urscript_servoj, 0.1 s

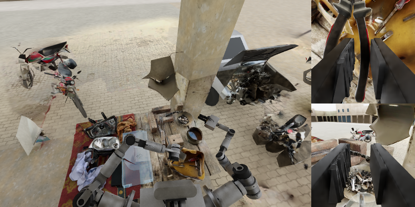R joints 136 -82 -5 -47 51 92 -99, 645 -408 195, 67 74 -5, 75 -67 0, 22. L joints -30 103 10 -70 -108 63 -64, 289 -113 155, 17 -15 -98, -65 -76 0, 17. Camera -122 73 1206, 70 -4 -72, -7 -100 -1
servoj([2.3701, -1.4251, -0.0934, -0.8182, 0.8917, 1.6087, -1.7283]) # right
rq_move(177) # right
servoj([-0.5219, 1.7991, 0.1672, -1.2254, -1.8835, 1.0974, -1.1246]) # left
rq_move(194) # left

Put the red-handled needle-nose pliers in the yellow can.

servoj([2.3684, -1.4177, -0.0906, -0.8010, 0.8898, 1.6076, -1.7374]) # right
rq_move(175) # right
servoj([-0.4826, 1.8309, 0.1228, -1.1906, -1.8492, 1.0733, -0.9211]) # left
rq_move(243) # left
